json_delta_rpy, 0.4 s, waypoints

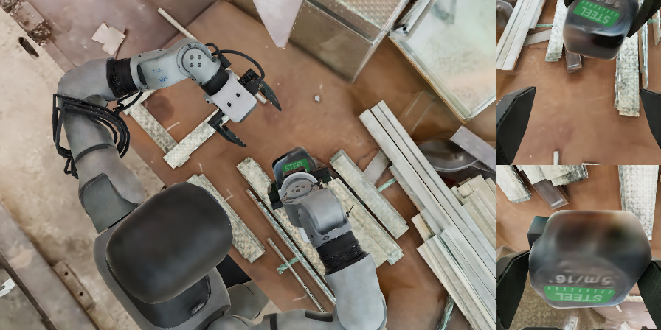R 260 -7 123, 27 27 -93, -91 38 -15, 74. L 263 103 151, 16 -79 -59, -98 -7 -18, 81. Camera 103 -61 1090, 11 13 -99, 77 -64 0

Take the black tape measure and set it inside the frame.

{"right": {"position": {"x": -6.5, "y": 26.7, "z": 1.9}, "rotation": {"roll": -2.0, "pitch": -0.4, "yaw": 14.1}, "grip": 0.67}, "left": {"position": {"x": 0.7, "y": -7.3, "z": 9.4}, "rotation": {"roll": -0.4, "pitch": -0.5, "yaw": -12.7}, "grip": 1.00}}
